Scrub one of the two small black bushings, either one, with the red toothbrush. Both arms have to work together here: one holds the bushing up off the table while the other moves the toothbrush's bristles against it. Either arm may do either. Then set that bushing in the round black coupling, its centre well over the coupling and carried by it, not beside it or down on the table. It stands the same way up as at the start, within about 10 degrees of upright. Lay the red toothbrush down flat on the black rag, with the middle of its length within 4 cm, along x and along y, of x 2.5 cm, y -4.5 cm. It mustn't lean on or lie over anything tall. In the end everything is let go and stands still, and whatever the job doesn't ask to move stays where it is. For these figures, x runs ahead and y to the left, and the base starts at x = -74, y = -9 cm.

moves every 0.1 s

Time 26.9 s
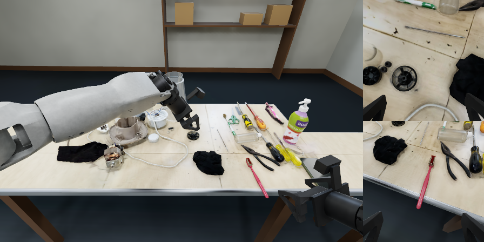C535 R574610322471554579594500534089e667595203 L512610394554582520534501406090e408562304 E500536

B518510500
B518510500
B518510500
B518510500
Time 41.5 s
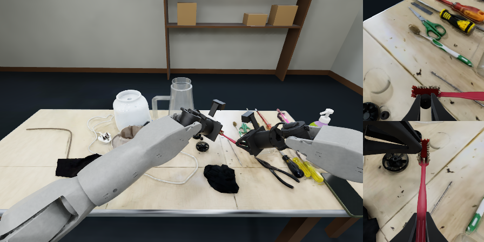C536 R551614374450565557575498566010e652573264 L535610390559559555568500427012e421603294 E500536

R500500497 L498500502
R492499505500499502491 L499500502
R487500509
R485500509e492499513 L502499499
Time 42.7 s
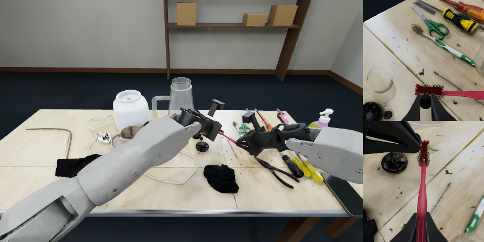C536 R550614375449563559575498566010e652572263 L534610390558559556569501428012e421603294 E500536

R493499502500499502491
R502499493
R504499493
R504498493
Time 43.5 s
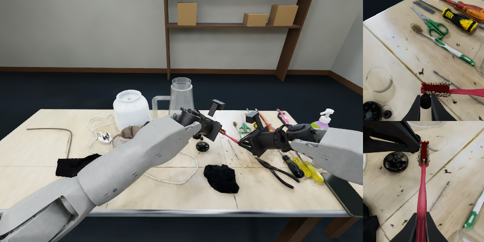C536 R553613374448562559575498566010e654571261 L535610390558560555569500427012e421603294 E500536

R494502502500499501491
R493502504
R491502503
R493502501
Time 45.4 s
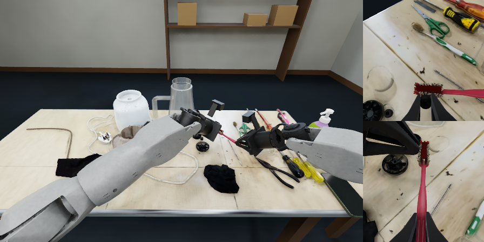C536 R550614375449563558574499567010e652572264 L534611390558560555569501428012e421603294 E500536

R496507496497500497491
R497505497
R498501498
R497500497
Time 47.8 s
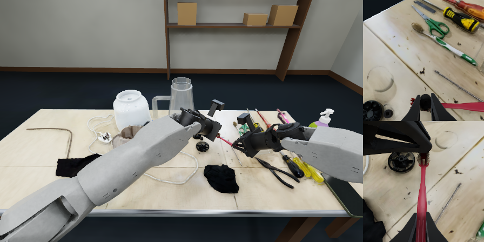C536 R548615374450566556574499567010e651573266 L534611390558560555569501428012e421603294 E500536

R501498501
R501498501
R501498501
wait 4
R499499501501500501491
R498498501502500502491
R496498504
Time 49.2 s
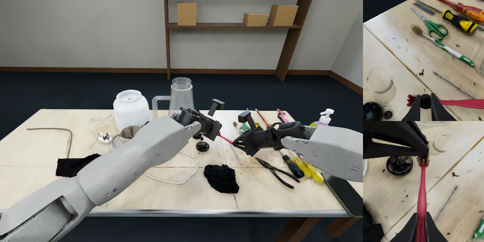C536 R548614374449565557574499567010e651572265 L535610390559559555568500427012e421603294 E500536

R509499489502500502491
R501500498 L497502501
R494500505 L497502502
R488500509 L498501501
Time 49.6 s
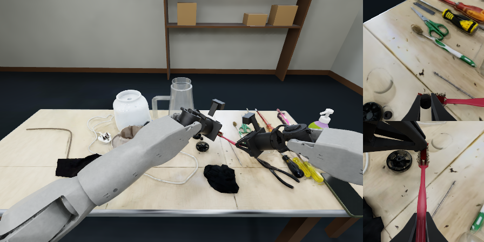C536 R550614373448563558574500567010e653572263 L535610391558559556569501428012e421603294 E500536

R485499510
R493499502 L502499498
R502500494 L502499499
R510500491501500501491
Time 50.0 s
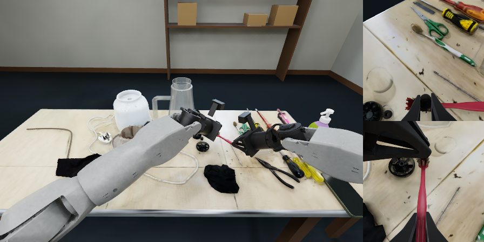C536 R548614374448563557574500567010e651573265 L535610390559559555568500427012e421603294 E500536

R512500490
R503500498
R494500505502500501491 L498501501
R487500509
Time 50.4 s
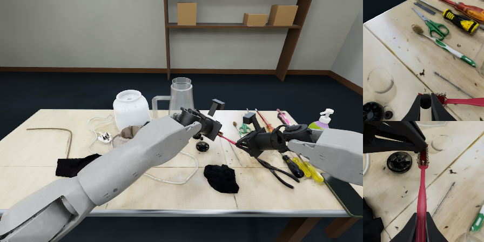C536 R550614373448562558574500567010e653572263 L535610391558559556569501428012e421603294 E500536

R485499510
R493499502
R502500494
R509500490
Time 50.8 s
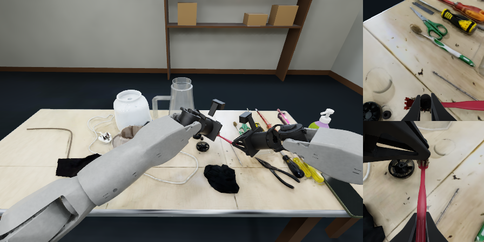C536 R548614374447562558574500567010e652573264 L535610390559559555568500427012e421603294 E500536

R511499490502500501491
R503500498
R494501506
R488501509
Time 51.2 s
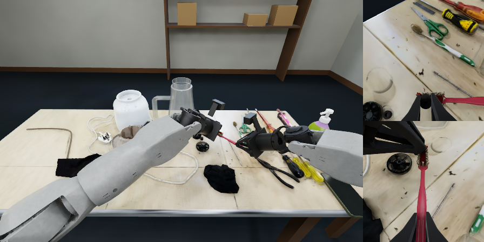C536 R550614374447561559574499567010e653572262 L535610390558559555569500427012e421603294 E500536

R485500509
R494500501501500501491
R504501494
R509501491
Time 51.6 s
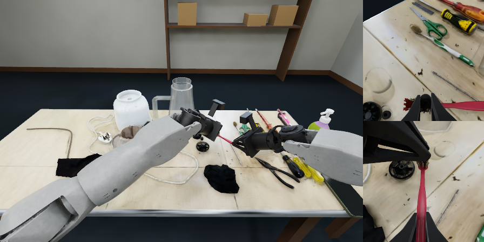C536 R548613374447560560574499567010e652573264 L535610390559559555568500427012e421603294 E500536

R509499493
R506500494
R502501495
R497501499
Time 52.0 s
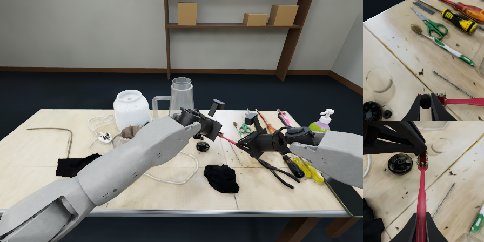C536 R551613372447560560575499567010e654572261 L535610390559559555569500427012e421603294 E500536

R494501503501499501491
R493501505
R492500504
R494500502
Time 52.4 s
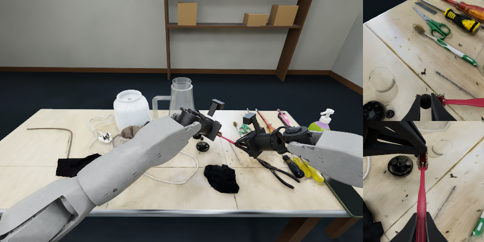C536 R549613374446559560574499567010e653573262 L534610391558559556569501428012e421603294 E500536

R496500501e498506500 L502500499
R497500500e499506500
R497501500
R497502499
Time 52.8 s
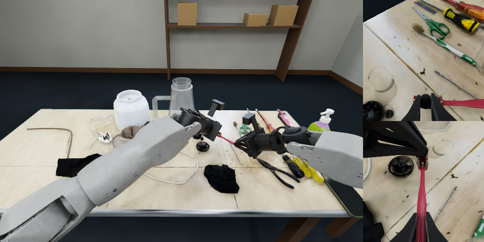C536 R549614374446559560574499567010e653574262 L534610390558559556569501428012e421603294 E500536

R498501500
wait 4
R502502497 L500499500
R505505494 L499498500
R504508485500503501491 L495499503497497502490e495485508
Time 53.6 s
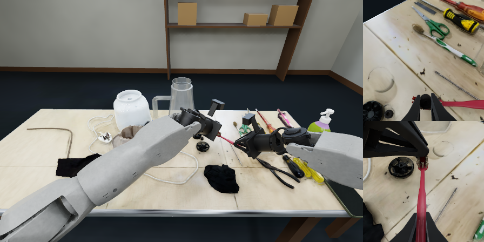C536 R549614373446558561574498567010e653574261 L535611390558560555569499428012e421602294 E500536

R502510475500504501491 L492500506494494504490e497480511
R492507467501506502491 L485498512493492507490
R486503465501507502491 L480495518493490507490
R485502469501506501491 L489499511493493505490e502479513
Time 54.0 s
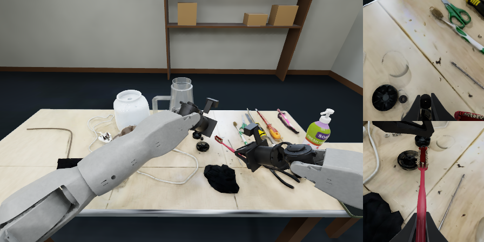C536 R546615362452555568581497559010e656576256 L528614394546571553577497437012e421596298 E500536

R483505468500505501491 L493499508493494505490e497466517
R483505466500506502491 L489495511493493506490
R483504468500506502491e498515493 L486487516495492505490
R482506467500506501491e496518494 L485490516494491506490e502460517
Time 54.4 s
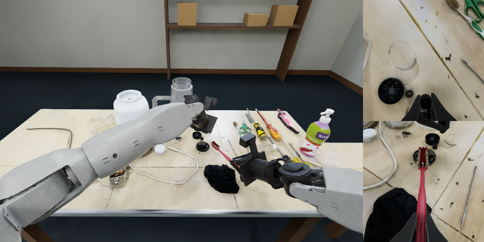C536 R540614352458551575586497551010e655580254 L526615396536580547583496444012e422585304 E500536

R481510465500506501491 L485497513491491507490e504454518
R485511473498503501491 L487495512493492506490e503461514
R490513482497501501491 L484489517493491506490e509462514
R497516492498502499491 L485488518492490507490
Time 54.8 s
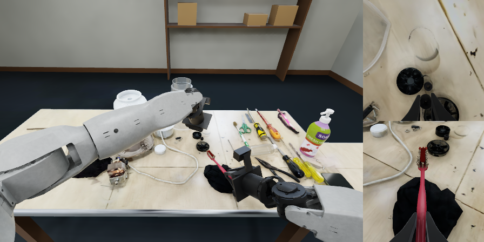C536 R534618343460552576589499547010e653585254 L518617400523589539590496456012e423571309 E500536

R499516496498501499491 L488495516492491507490
R500514497497500499491 L491500514493492506490e518466512
R501509498 L496498509497496503490e512475507
R501504499 L499497507
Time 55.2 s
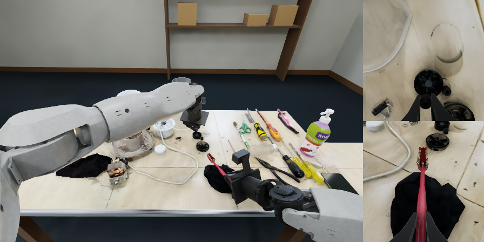C536 R534621342461553576589500546010e653586254 L515620403513594531593499464012e429561312 E500536

R501503499 L503500505
R501503499 L501507503500499501490
R501503499 L501508502
R501503499 L501509501
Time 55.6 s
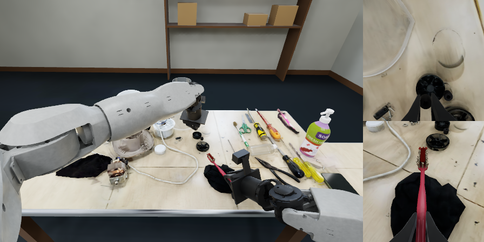C536 R534621342461553576589500546010e653586254 L514620405512594532594500465012e430561313 E500536

R501503499 L502508500
R501502499 L501508501
L501508501
L501505501
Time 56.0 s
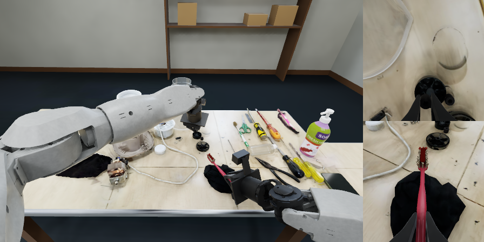C536 R534621342462553575589499546010e653586254 L514623405512594532594500465012e430562313 E500536

L501502500
hold
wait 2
R500501500 L502501501
R500502500 L504502500
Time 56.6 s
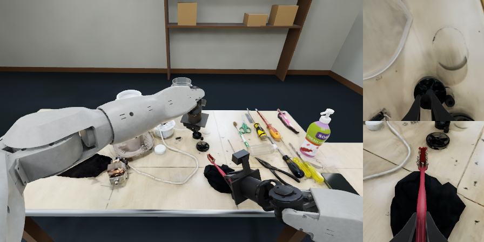C536 R534621342462553575589499546010e653586254 L515624405512594532594500465012e431563313 E500536

R500505500 L505505500
R500506500499500499491 L505507499
R500504500 L503506499
R499503501 L501505500
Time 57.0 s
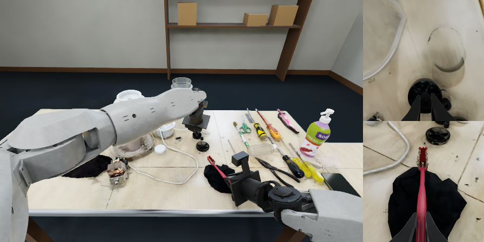C536 R535623342462555575589499546010e653586254 L516625405512594532593500465012e432563313 E500536

R499504501 L500504501
R499505500 L500503501
R499504499
hold
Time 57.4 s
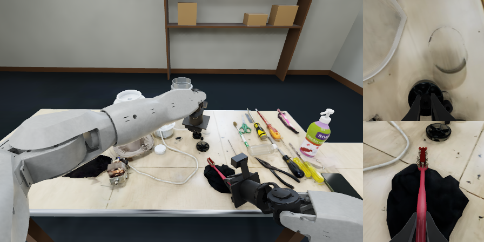C536 R535625342463555574589499546010e653587254 L516626405512594532594500465012e432564313 E500536

hold
hold
hold
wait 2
R500500500499500500514 L500500500500500500517
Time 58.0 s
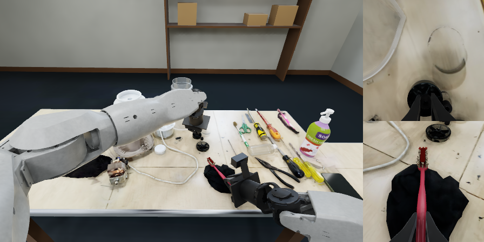C536 R535625342462555575589499546010e652587254 L516626405512594532594500465013e432564313 E500536

R500500500499500500514 L500500500500500500517
R500500501500500500512 L500500500500500500514
hold
hold
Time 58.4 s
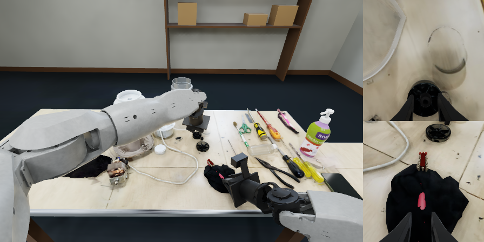C536 R535625342462555575589499546022e652587254 L516626405512594532594500465028e432564313 E500536

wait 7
R500499500 L500499500
L500498500
R500490499 L500490500
R500482499 L500482500
R502473495 L498474495
R505467492 L497467491
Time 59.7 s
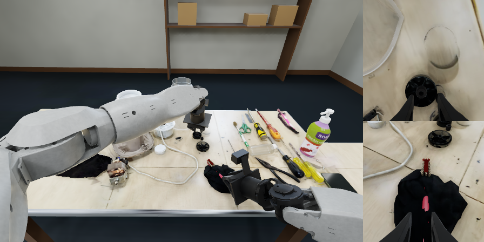C536 R534619340462555574589500546022e653585254 L518621403512594532593500464028e431561313 E500536

R509471488 L495467487
R511476486 L489472486
R507486491 L491484492
R504494497 L497493498e494489499
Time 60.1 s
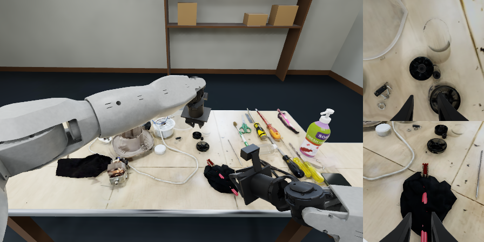C536 R537611336462555574589499546022e657580250 L514612399512594532593500464028e425556312 E500536

L498498501e499491500
L500497500
L502495500
L502496501
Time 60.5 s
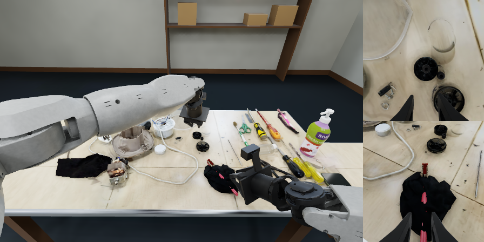C536 R537611336462555574589499546022e657580250 L513612399512594532594500465028e425555312 E500536

hold
hold
hold
hold
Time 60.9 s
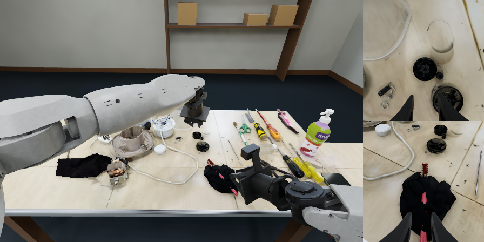C536 R537611336462555574589499546022e657580250 L514612399512594532594500465028e425555312 E500536

hold
hold
hold
hold
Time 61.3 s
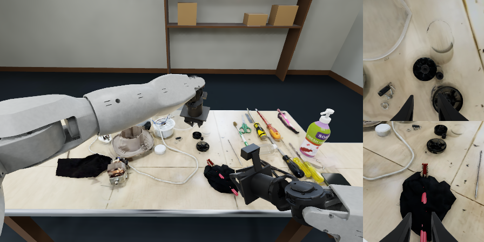C536 R537611336462555574589499546022e657580250 L514612399512594532594500465028e425555312 E500536

hold
hold
hold
hold
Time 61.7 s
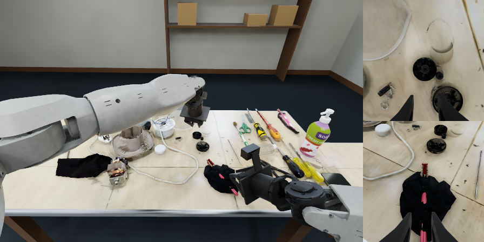C536 R537611336462555574589499546022e657580250 L514612399512594532594500465028e425555312 E500536

hold
hold
hold
